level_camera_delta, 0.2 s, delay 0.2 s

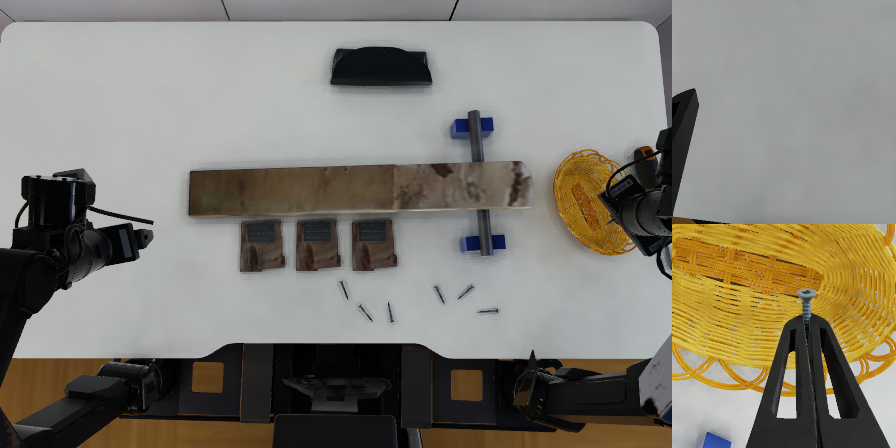R 430 751 119, 17 98 12, 58 0 -81, 4. L -324 720 79, -4 97 25, 98 0 18, 94. Camera 840, 0 99 14, 100 0 0

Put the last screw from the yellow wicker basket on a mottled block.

R475494498501494501496 L500500500500500500501
